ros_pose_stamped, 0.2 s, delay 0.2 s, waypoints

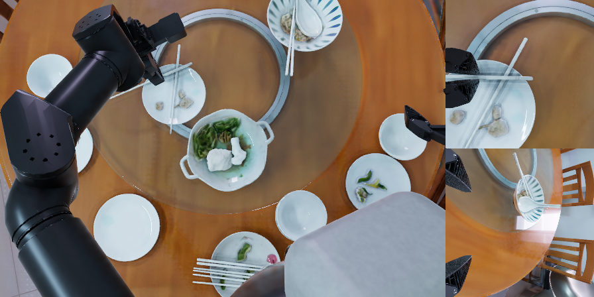R 377 -343 215, 79 21 -58, 26 -97 0, 92. L 569 233 58, 5 -19 -98, -97 -26 0, 5. Camera 169 123 1002, 19 -3 -98, -14 -99 0
right_pose: {position: {x: 0.3771, y: -0.3427, z: 0.2149}, orientation: {x: -0.882, y: -0.116, z: -0.453, w: 0.061}}
right_gripper: {position: 0.0924}
left_pose: {position: {x: 0.5692, y: 0.2326, z: 0.0580}, orientation: {x: 0.790, y: -0.604, z: 0.081, w: 0.061}}
left_gripper: {position: 0.0049}

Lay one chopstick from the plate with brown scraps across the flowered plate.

left_pose: {position: {x: 0.5686, y: 0.2312, z: 0.0630}, orientation: {x: 0.790, y: -0.604, z: 0.082, w: 0.060}}
left_gripper: {position: 0.0000}
